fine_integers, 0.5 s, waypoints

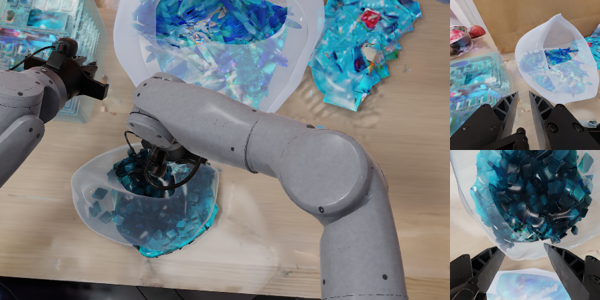R 412 82 75, 0 0 -100, 34 94 0, 61. L 530 239 223, 68 -15 -72, -29 -95 -7, 19. Camera 112 -34 1098, 30 2 -95, 7 -100 0
41216,8184,7502,-5426,-30934,1,6052,52950,23881,22258,28351,-4686,11614,1866

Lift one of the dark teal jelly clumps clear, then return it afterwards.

41040,8251,4563,-5437,-30939,-2,5984,52941,23856,22233,28354,-4678,11630,1850
